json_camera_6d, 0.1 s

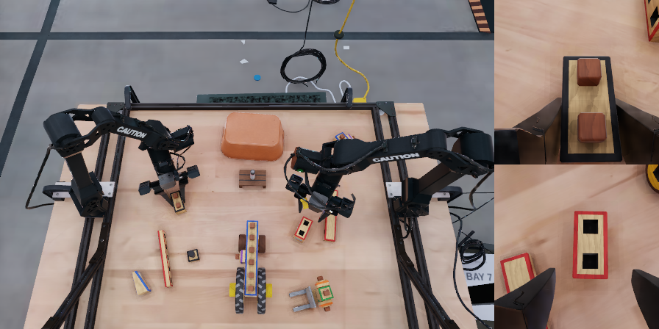R 177 137 960, -23 76 61, -89 -42 19, 53. L -213 111 1048, 25 89 37, -94 32 -13, 31. Camera 1021, -1 -41 -91
{"right": {"position": [0.177, 0.137, 0.960], "rotation": [-0.401, 0.501, -0.767, -0.888, -0.419, 0.191], "gripper": 0.053}, "left": {"position": [-0.213, 0.111, 1.048], "rotation": [0.233, 0.318, -0.919, -0.940, 0.316, -0.129], "gripper": 0.031}}

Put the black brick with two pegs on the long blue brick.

{"right": {"position": [0.177, 0.137, 0.960], "rotation": [-0.400, 0.501, -0.767, -0.888, -0.420, 0.189], "gripper": 0.054}, "left": {"position": [-0.212, 0.107, 1.040], "rotation": [0.230, 0.320, -0.919, -0.940, 0.318, -0.125], "gripper": 0.000}}
